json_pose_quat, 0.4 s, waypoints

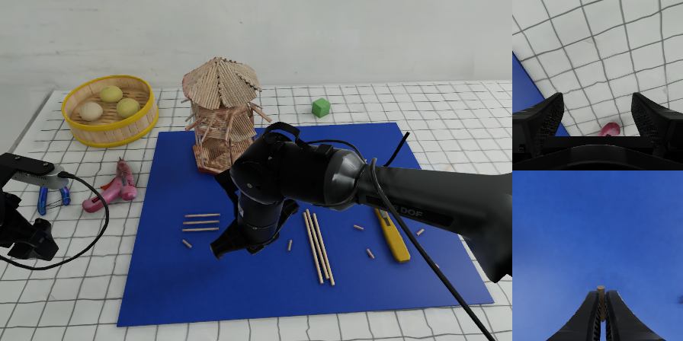R 281 58 61, 10 7 -99, 54 -84 -1, 3. L 269 396 107, 11 -5 -99, 31 95 -2, 70. Camera 27 60 535, 66 -2 -75, -3 -100 0
{"right": {"position": [0.281, 0.058, 0.061], "rotation": [0.021, -0.958, -0.281, -0.056], "gripper": 0.003}, "left": {"position": [0.269, 0.396, 0.107], "rotation": [0.057, 0.158, 0.986, -0.018], "gripper": 0.070}}

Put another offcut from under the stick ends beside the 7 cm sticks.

{"right": {"position": [0.305, 0.121, 0.059], "rotation": [0.043, -0.922, -0.370, -0.105], "gripper": 0.000}, "left": {"rotation": [0.056, 0.159, 0.986, -0.018]}}
